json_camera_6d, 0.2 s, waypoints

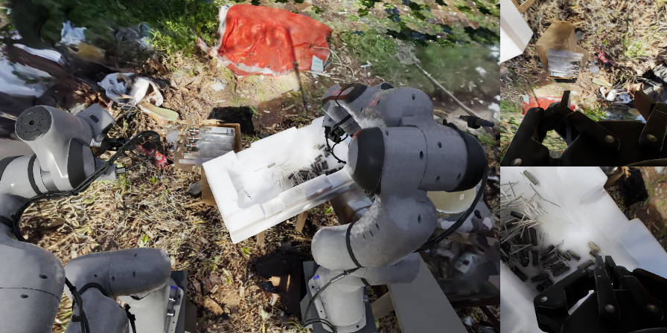R 305 -125 1189, -27 25 93, 31 -89 33, 10. L -397 -52 907, 1 8 100, -100 3 0, 89. Camera 1084, -2 -53 -85
{"right": {"position": [0.305, -0.125, 1.189], "rotation": [-0.911, -0.378, -0.167, 0.309, -0.891, 0.332], "gripper": 0.010}, "left": {"position": [-0.397, -0.052, 0.907], "rotation": [0.034, 0.996, -0.081, -0.999, 0.035, 0.005], "gripper": 0.089}}

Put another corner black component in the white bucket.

{"right": {"position": [0.307, -0.109, 1.154], "rotation": [-0.911, -0.390, -0.132, 0.322, -0.875, 0.362], "gripper": 0.000}, "left": {"position": [-0.397, -0.052, 0.907], "rotation": [0.034, 0.996, -0.081, -0.999, 0.035, 0.005], "gripper": 0.089}}
